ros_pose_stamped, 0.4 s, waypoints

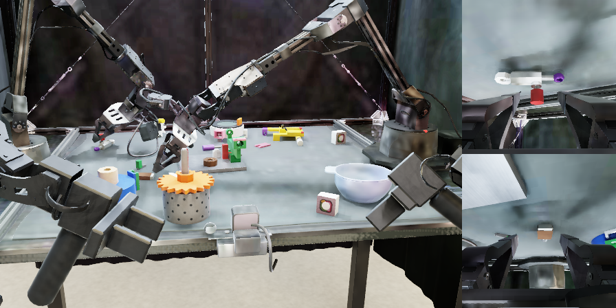R -19 148 40, 11 66 -74, -99 15 -1, 54. L 229 320 39, 26 62 -74, -92 39 1, 46. Camera -1022 106 369, 95 -11 -30, -12 -99 0
right_pose: {position: {x: -0.0193, y: 0.1485, z: 0.0404}, orientation: {x: -0.609, y: 0.706, z: 0.229, w: 0.278}}
right_gripper: {position: 0.0543}
left_pose: {position: {x: 0.2288, y: 0.3203, z: 0.0390}, orientation: {x: -0.512, y: 0.781, z: 0.200, w: 0.296}}
left_gripper: {position: 0.0465}

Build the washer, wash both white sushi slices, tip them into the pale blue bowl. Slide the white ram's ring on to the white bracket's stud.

right_pose: {position: {x: -0.0434, y: 0.1666, z: 0.0271}, orientation: {x: -0.614, y: 0.698, z: 0.247, w: 0.274}}
right_gripper: {position: 0.0535}
left_pose: {position: {x: 0.2290, y: 0.3200, z: 0.0392}, orientation: {x: -0.512, y: 0.781, z: 0.200, w: 0.296}}
left_gripper: {position: 0.0463}
